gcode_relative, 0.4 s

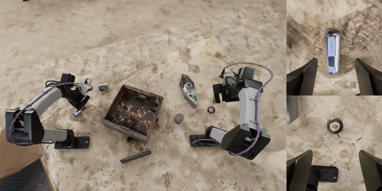R 198 -470 151, 35 3 -93, 9 -100 0, 76. L 224 375 57, 18 -19 -97, -67 -74 2, 62. Camera -157 -30 919, 46 0 -89, -1 -100 -1

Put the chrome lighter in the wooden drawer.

T1 G91 G1 X0.0 Y0.0 Z0.0 A0.0 B0.0 C0.0 S76.2
T2 G91 G1 X-6.0 Y1.5 Z-25.8 A0.0 B1.6 C0.2 S61.0
